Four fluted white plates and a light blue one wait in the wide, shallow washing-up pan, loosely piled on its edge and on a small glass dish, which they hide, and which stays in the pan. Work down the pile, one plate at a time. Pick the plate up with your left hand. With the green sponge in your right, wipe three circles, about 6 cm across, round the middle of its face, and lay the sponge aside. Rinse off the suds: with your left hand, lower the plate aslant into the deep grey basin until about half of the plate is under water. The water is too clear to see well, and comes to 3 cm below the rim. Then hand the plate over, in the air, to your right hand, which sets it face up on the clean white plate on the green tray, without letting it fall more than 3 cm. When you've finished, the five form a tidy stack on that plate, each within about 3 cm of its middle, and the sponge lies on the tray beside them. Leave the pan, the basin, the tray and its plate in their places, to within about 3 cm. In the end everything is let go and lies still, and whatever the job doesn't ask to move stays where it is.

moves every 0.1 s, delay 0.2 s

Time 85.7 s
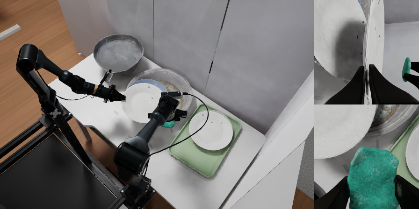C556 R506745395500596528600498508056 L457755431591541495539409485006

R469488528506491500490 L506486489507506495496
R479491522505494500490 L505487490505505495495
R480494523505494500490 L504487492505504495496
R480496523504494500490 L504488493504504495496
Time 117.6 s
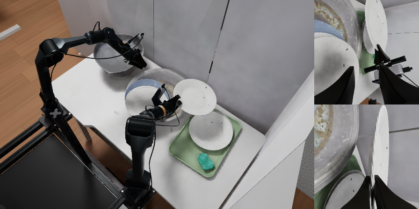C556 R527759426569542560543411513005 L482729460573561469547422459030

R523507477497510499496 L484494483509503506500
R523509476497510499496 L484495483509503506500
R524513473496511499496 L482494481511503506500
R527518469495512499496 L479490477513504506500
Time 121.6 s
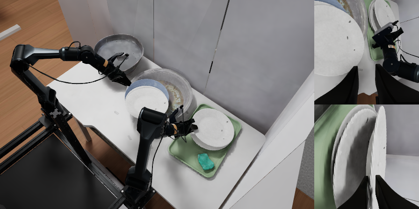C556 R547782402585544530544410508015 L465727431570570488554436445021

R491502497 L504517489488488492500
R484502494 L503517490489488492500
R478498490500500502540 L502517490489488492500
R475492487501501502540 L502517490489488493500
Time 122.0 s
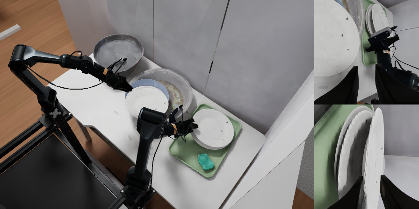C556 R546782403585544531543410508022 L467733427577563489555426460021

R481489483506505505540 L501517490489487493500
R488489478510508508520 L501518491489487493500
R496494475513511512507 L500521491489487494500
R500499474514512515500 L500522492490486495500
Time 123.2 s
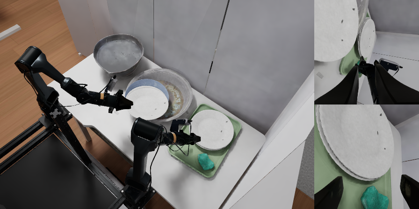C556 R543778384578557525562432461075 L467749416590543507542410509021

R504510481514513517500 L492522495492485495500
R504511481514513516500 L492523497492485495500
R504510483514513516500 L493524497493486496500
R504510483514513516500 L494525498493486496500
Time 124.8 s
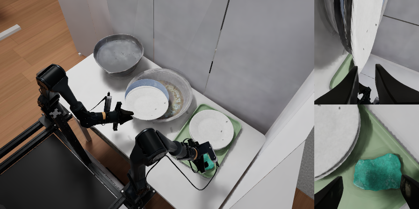C556 R552785364550584522529508405075 L467767413589535530522410538021

R501498496506514511500 L499501501
R500498495504514511500 L499501501
R500499494503515512500 L499501501
R501498494503518514500
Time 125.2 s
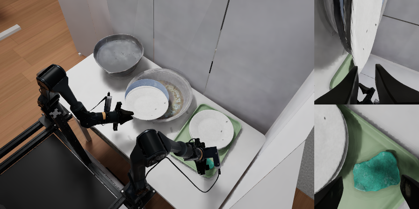C556 R554784362543588522508520402075 L467767413589535530522410538021

R500498494503520515500
R498501494501514511500
R496503495499507508500
R496504496498502505500
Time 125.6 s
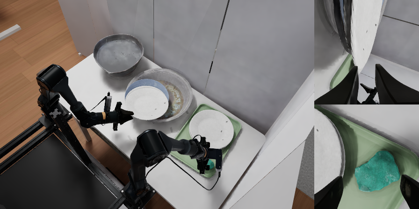C556 R556782362537591519487525404075 L467767413589535530522410538021

R497504496498500504500
R497504497499500503500
R497503497
R497502498
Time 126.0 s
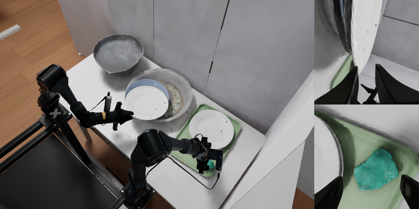C556 R556782361535592517482525405075 L467767414589535530523410537021

R498502499
hold
hold
hold
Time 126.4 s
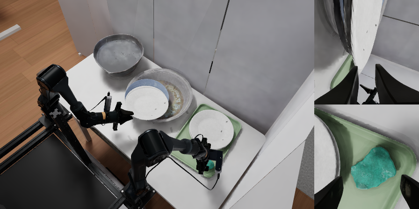C556 R555783360533593516482523404075 L466767414589535530523410537021

hold
R501498499500507504500
R502497499501514507500 L500501500
R501496499502520510500
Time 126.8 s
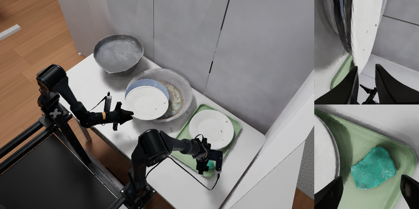C556 R555783360532593516481523405075 L467767414589535530523410537021

R500496499501521511500
R498497500500522512500
R498497501500522512500
R497498501499522511500
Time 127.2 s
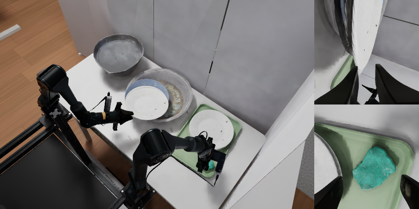C556 R556781360526596512459522411075 L466767414589535530523410537021

R496498502499522511500
R496499502498522511500
R496499502498522511500
R495501502498522511500
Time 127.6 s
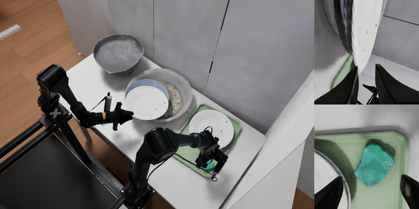C556 R557780361516598507436516425075 L466767414589535530523410537021

R495503502497522511500
R495507503497521510500
R495511504498519509500
R495513503499513506500
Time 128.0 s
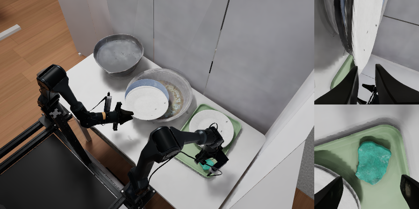C556 R556781361506600502419506442075 L466767414589535530523410537021

R496513502499507503500
R497511501499503501500
R498510502
R498511501
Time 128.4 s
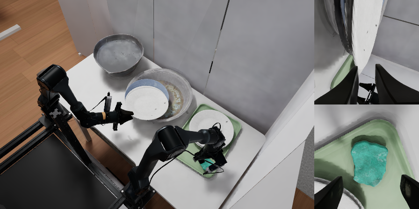C556 R555785362499600500411499454075 L466767414589535530523410537021

R497512501
R497511500
R497508500
R497505500
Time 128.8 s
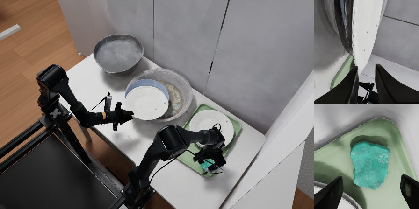C556 R556787362500600500411500454075 L466767414589535530523410537021

R497503500
R496503500
R497502500
R498501499
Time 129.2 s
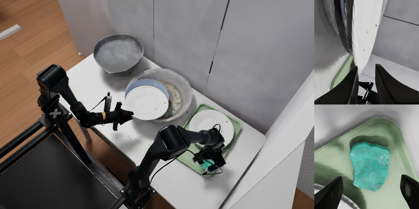C556 R555788362500600500411500454075 L466767414589535530523410537021

hold
hold
hold
hold
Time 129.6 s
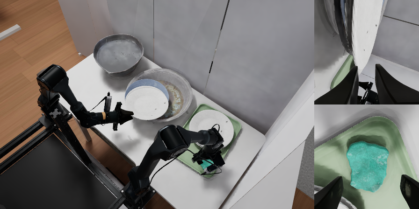C556 R555789362499600500411499454075 L466767414589535530523410537021

R502504501501502500500 L500504500
R504509501501505500500 L500508500
R503515501501505500500 L501511499501500500500
R502520501500504501500 L501512499
R501521501 L503508501
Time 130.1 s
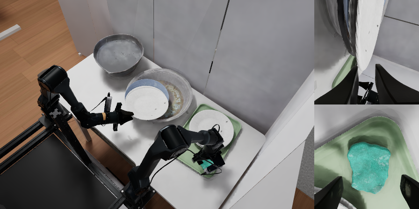C556 R555790362500600500410500456075 L466769414589535531523410537021

R500519500 L504504503
R500515500 L505501503
R500509500 L506500505
R500504500 L506500505
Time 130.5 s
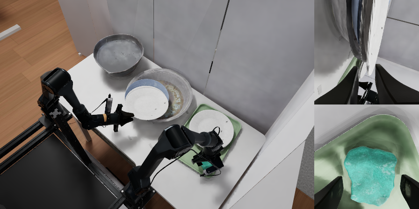C556 R556796363499600499409499458075 L467772414588535531523410536021

R500502499 L507499505
R499502499 L507499505
L507499505
R499501499 L507499504
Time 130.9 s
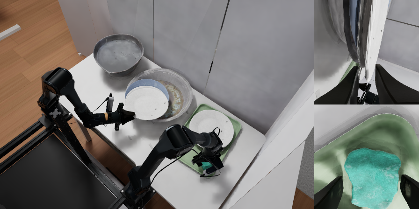C556 R556798363500600500409500458075 L468772417588535531523410536021

R499501500 L506499502
L505499501
R500501500501500500465 L504500500499499500480
R500500500501500500465 L503500500499499500480
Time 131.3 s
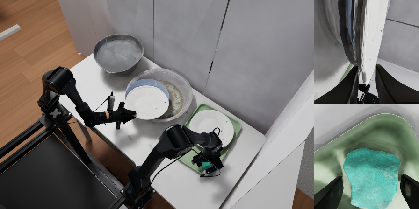C556 R556798363500600500409500458075 L469772418589535531523409535021

R500500500501500500479 L503499499499500500494
R500500500500500500483 L502499499
R500500500500500500484
R500499500500500500484
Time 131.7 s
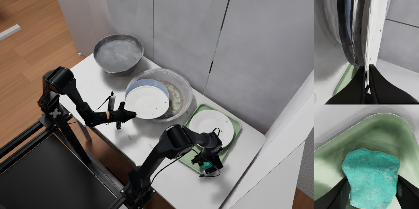C556 R555798363499600500409499458057 L470772418589535531523409536005

hold
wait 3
R500490500 L500494500
R500480500 L500488500
R500464500 L500480500
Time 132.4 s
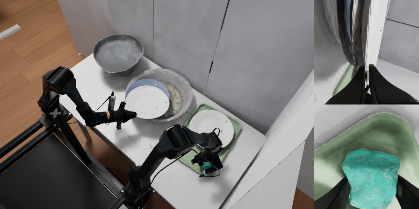C556 R555798363499600500409499458057 L470772418588535531523410536005

R500452500 L500473501
R491445507501494499490 L500466502502499498496
R481444512503489498490 L501462502503499497496
R474451516503485498490 L500469500504500498496
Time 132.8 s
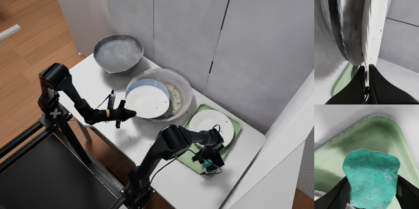C556 R555786363500600500409500458057 L470767418588538529525411538005

R470459519504483498490 L499478498504502498496
R467466518503483499490 L498484496505504498496
R477478511502488499490 L498488497504503498496
R476479511502488499490 L497490495506505498496
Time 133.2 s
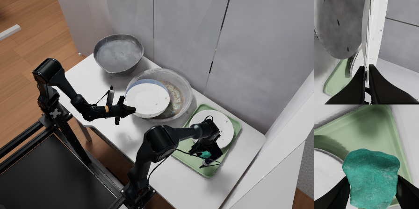C556 R549773368503600505416505445057 L470761418588537530525410536005

R473477513502487499490 L496490492508507498496
R469474515503485498490 L495491491508509498496
R467472516504483498490 L495491489509510498496
R466473516504482498490 L495492488509510498496
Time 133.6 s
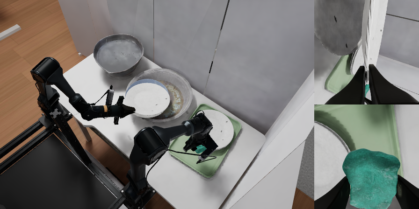C556 R541766373504600508425508434057 L469759416589536527527409533005

R467475515503483498490 L495493488509510498496
R466476515503483498490 L495493488509510498496
R464476516504483498490 L494494487510511497496
R466478514504484498490 L494494488509510497496
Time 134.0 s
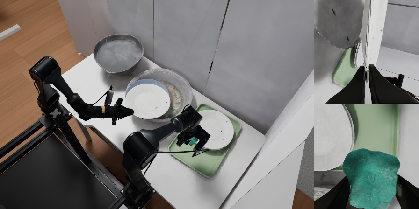C556 R531757379505599514439514422057 L468758413591535520530408524005

R465481515504484499490 L494494488509510497496
R463483517503483499490 L495492488510510496496
R466485516503484499490 L495491489509510496496
R465487516503483498490 L495491489509510495496
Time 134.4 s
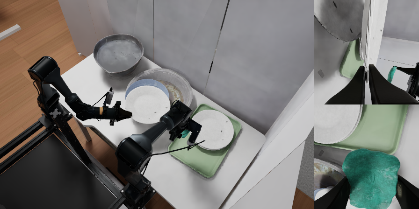C556 R521751384504598519454519413057 L466760409593535513534407514005

R463488518503482498490 L495491488509511495496
R465490517503483498490 L495491489509510495496
R465492518503483499490 L495491488509510495496
R464492520503483499490 L495491488509510495496
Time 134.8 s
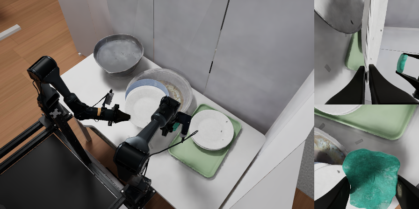C556 R509748391501597523472522407057 L464760406594535505535406504005

R466492519503484499490 L495491489508510494496
R468493520503485498490 L495491490507509494496
R472496519503486498490 L496490491506508494496
R476497518503488498490 L497490493505506495496
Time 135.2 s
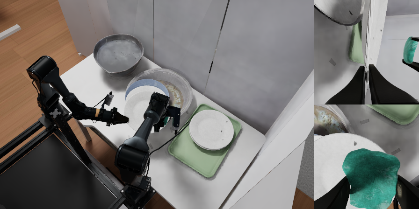C556 R497747396497597524490524403057 L462761402594535498535406494005

R482497516502490498490 L498490494504505495496
R487497513502492498490 L498490495504504495496
R490497512502494498490 L498491496503504495496
R492497510502494498490 L498491496503504495496
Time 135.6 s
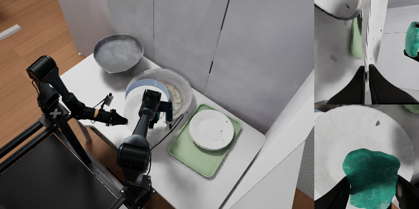C556 R489747401494597525502525403057 L461761400594535494534407488005

R493497510502495498490 L499491496503503495496
R494497509502495498490 L499491497503502495496
R494497509502495498490 L499491498503502495496
R494497509502495498490 L499491497502503495496
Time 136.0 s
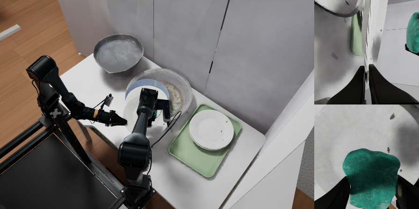C556 R485747402493597525507526404057 L460761399593535491533407485005

R495497509502496498490 L499491498502502495496
R497497507502497498490 L500490499502502495496
R500497506502498498490 L500490500501501495496
R501497505 L500490500501501495496
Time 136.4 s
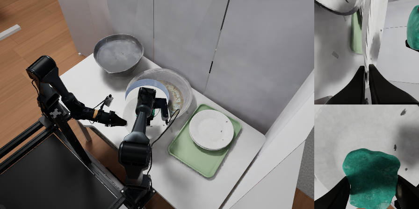C556 R483747404492596525510526404057 L460761399593535490533407484005

R501497505 L501491500501501495496
R501497505 L501494500501501497496
R501497505 L500497500
R501497504
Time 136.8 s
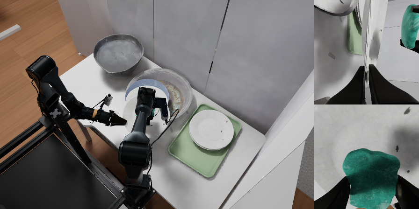C556 R483747404492596526511526404057 L460759399594531490529406483005

R501498502
hold
hold
hold
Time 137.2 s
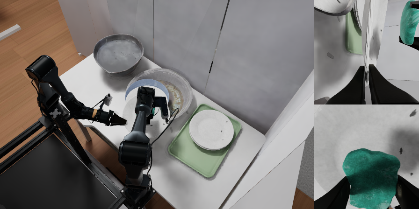C556 R483746405493596527512527405057 L460759398594531489529406482005

R502508498
R504516495
R506525491
R506528488498500501490
R505523490
R504518492
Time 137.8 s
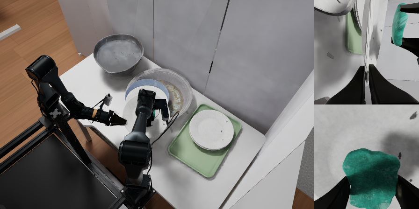C556 R484752404494596526514527405057 L460759398594531489529406482005

R503516493
R502515493
R501513494
R501512495
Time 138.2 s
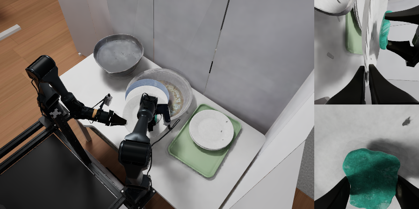C556 R486757402494596526515527405057 L460759398594531489529406482005

R500511495
R500511495
R500512495
R500510495
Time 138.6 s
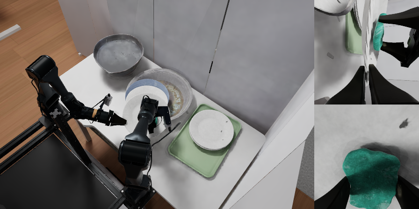C556 R486760401494596527515527405057 L460759398594531489529406482005

R500508495
R500507495
R500506495
R500506495
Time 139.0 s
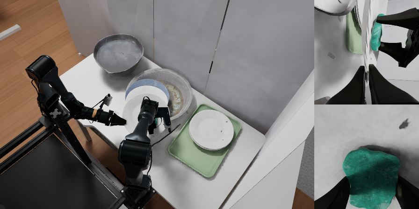C556 R486761401494596528515528405057 L460759398594531489529406482005

R500505495
R500504496 L501498500
R500503497 L501498500
R500502498 L501497500
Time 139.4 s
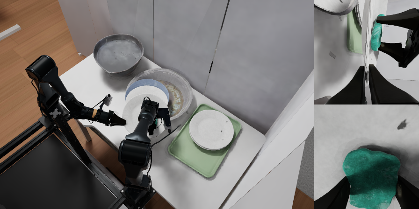C556 R486762401493596527513528405057 L460760398594532489530406482005

R500502498 L502497500
R500502498 L502497501
R500501498 L502497501
R500501498 L501497500
R500501498 L501497500
L501498500
L501498501
R510499507 L501498500
R520496516 L501497500
R519491528 L501497500
R514487537 L501496498
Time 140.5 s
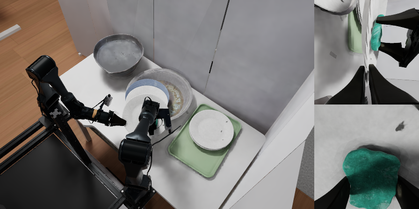C556 R487763401492596526513527404057 L460760399594533489530407482005

R499484540503499498490 L500496496
R489482541505500498490 L500497493
R476484532505500498490 L499498492501503499496
R466486522505501499490 L499498493501503499496
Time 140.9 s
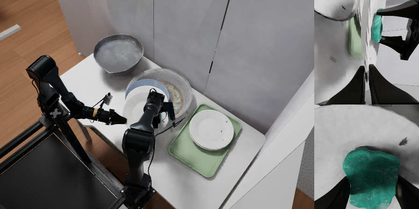C556 R490762410492597522514522404057 L460760401594532492530406484005

R463491505504501500490 L500499495
R463495494504501501490 L501499498
R472499482504500501490
R480502474504500501490 L502498502
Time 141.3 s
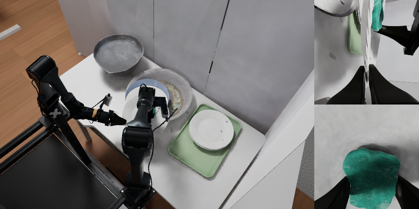C556 R482760412494597522514523404056 L460760399594532490530406483005

R496505472 L502498504
R508507471 L502499506
R521506480 L502499506
R531505487 L502499505
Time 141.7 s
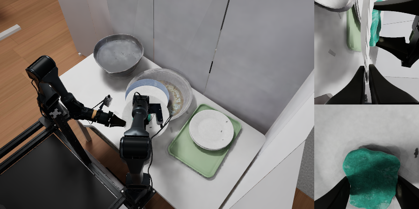C556 R478761405494596527513528405056 L459760397594532487529406481005

R534501502 L501499505499497500496
R533498513 L501498504
R522493525 L500499502
R513489535
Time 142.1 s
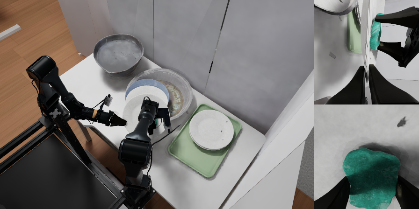C556 R487763402493596527513527405056 L460760398594532490530406481005

R499486538 L498499496
R489483540504500498490 L498500493
R476484532505501498490 L497501491500504500496
R466486524505501499490 L497502491500504501496
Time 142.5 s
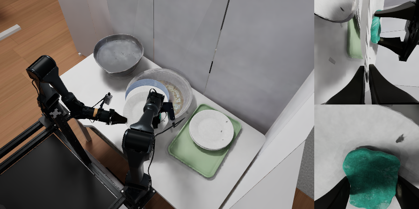C556 R490762408491597521514522404056 L461759401595531493530406484005

R463491507505501500490 L498502493501503501496
R463495495504500501490 L500501497
R472499483504500501490
R480501475504500502490 L502500503
